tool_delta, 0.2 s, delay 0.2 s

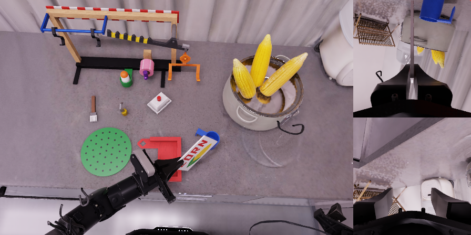R 434 600 -4, 56 57 60, -73 -1 69, 64. L 18 624 139, 84 18 51, -54 22 81, 4. Camera 772, 2 91 40, 100 -2 0

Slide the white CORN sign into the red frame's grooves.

R482522504487502506493 L492536501478523536496
